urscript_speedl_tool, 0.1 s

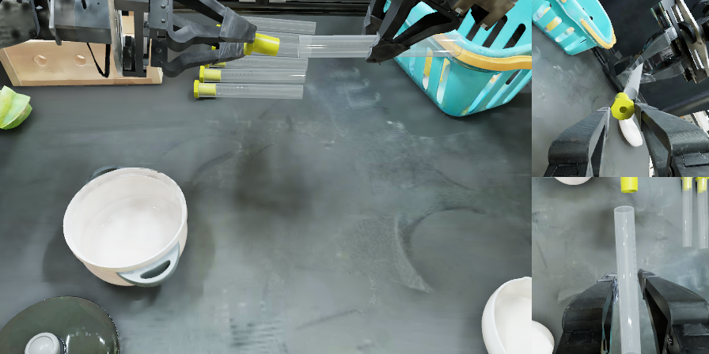R 101 239 342, -49 87 0, -2 -1 100, 18. L -17 240 345, 97 16 17, 23 -84 -49, 22. Camera 426, 2 78 62, 100 -2 0

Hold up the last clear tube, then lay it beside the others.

speedl(in_tool([-0.004, 0.001, -0.001, 0.00, 0.00, 0.00]), a=5) # right
rq_move(255) # right
speedl(in_tool([0.002, -0.001, -0.005, 0.00, 0.00, 0.00]), a=5) # left
rq_move(255) # left
